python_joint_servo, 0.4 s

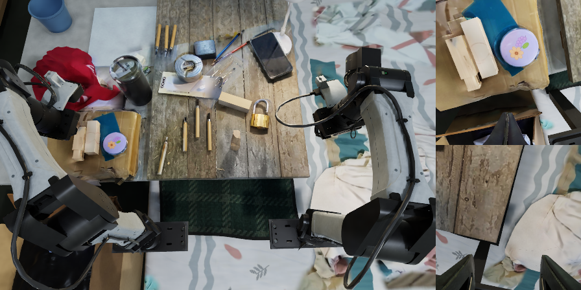R joints -10 82 74 -78 -2 -24, 249 -255 167, 8 2 -100, 26 -97 0, 48. L joints 36 91 91 -85 7 51, 249 376 204, 15 -6 -99, -26 -96 1, 0. Camera -14 23 824, 33 0 -95, -2 -100 -1
right.servo_j([-0.168, 1.436, 1.295, -1.362, -0.035, -0.423])
right.gripper.move(0.048)
left.servo_j([0.632, 1.594, 1.592, -1.481, 0.131, 0.894])
left.gripper.move(0.000)

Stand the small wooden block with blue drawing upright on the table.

finish()
